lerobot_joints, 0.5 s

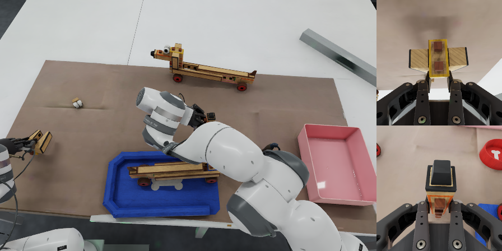R joints 53 42 -11 -74 -31 85 131, 535 -74 98, 14 -75 -65, -98 -17 -1, 32. L joints 15 -22 17 -159 -66 157 -79, 401 645 102, 66 -8 -75, 12 99 1, 31. Camera 0 -1 975, 51 1 -86, 6 -100 2
{"right_j1.pos": 53.5, "right_j2.pos": 41.7, "right_j3.pos": -11.3, "right_j4.pos": -74.0, "right_j5.pos": -30.6, "right_j6.pos": 84.5, "right_j7.pos": 131.0, "right_grip.pos": 37, "left_j1.pos": 14.8, "left_j2.pos": -21.8, "left_j3.pos": 17.5, "left_j4.pos": -158.7, "left_j5.pos": -66.3, "left_j6.pos": 157.0, "left_j7.pos": -78.8, "left_grip.pos": 36}

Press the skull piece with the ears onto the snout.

{"right_j1.pos": 48.4, "right_j2.pos": 27.3, "right_j3.pos": -10.6, "right_j4.pos": -89.0, "right_j5.pos": -18.6, "right_j6.pos": 102.0, "right_j7.pos": 136.6, "right_grip.pos": 0, "left_j1.pos": 18.9, "left_j2.pos": -22.1, "left_j3.pos": 17.6, "left_j4.pos": -150.6, "left_j5.pos": -42.1, "left_j6.pos": 135.1, "left_j7.pos": -82.2, "left_grip.pos": 0}
